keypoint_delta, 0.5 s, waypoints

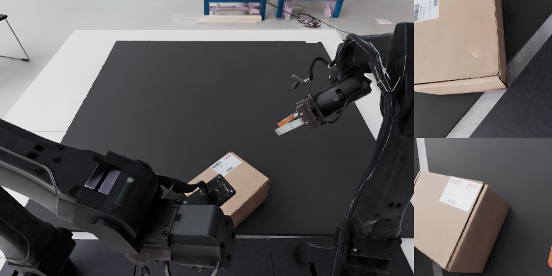R 175 451 506, -81 59 -8, 29 51 81, 89. L -10 452 267, 37 72 58, 63 27 -73, 89. Camera 624, -1 69 72, 100 1 0

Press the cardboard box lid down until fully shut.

R500500500499498496501502504 L491500501494504510485490509
